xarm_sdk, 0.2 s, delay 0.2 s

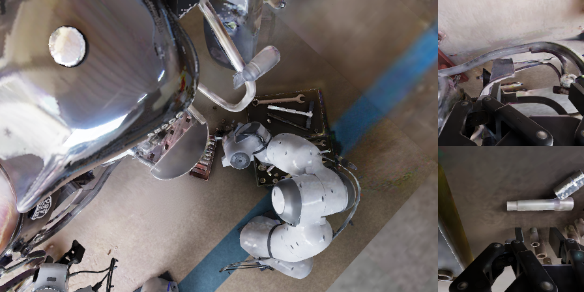R 470 -359 -9, 45 -15 -88, 32 95 0, 41. L 348 323 367, 47 1 -88, -2 100 0, 89. Camera 314 -201 1399, 8 -6 -100, -50 -87 1
right.set_servo_cartesian([469.8, -358.7, -9.0, 179.8, 28.5, 161.4])
right.set_gripper_position(392)
left.set_servo_cartesian([348.3, 323.2, 367.3, -179.7, 28.0, -178.7])
left.set_gripper_position(847)

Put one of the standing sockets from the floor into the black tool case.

right.set_servo_cartesian([473.9, -361.8, -6.9, 179.9, 30.0, 160.2])
left.set_gripper_position(848)
